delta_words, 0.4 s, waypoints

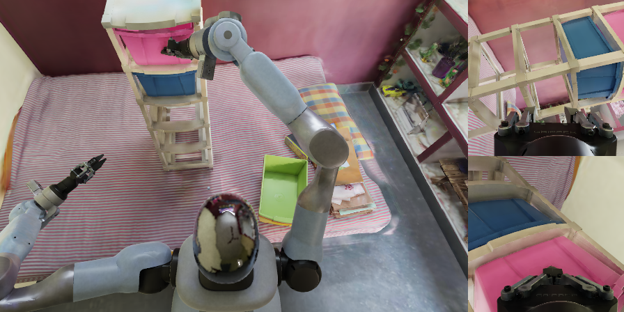R -215 538 708, -71 49 50, -69 -61 -39, 0. L -482 859 502, 64 0 77, 20 -97 -16, 43. Camera 1313, 2 86 52, 100 -2 0

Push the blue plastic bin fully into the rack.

R away 6 tipaway 0 L down 1 tipaway 0 open 1
